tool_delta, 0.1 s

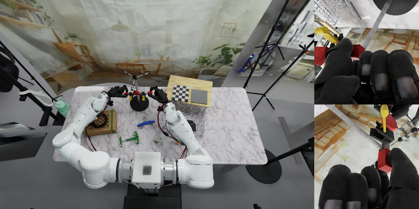R -59 970 693, -96 -21 18, -19 0 -98, 14, tips 6 -130 191, 20 -144 183, 11 -119 113, 15 -111 103, 21 -115 97. L -233 1033 726, 85 53 -6, 8 0 100, 15, tips -21 144 197, -16 155 197, -11 118 119, -7 115 105, 2 117 92. Camera 1289, -1 85 52, 100 1 0

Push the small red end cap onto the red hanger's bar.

R504500507501497501486t500500500i500500500l499500499 L500500500500500500488i500500500
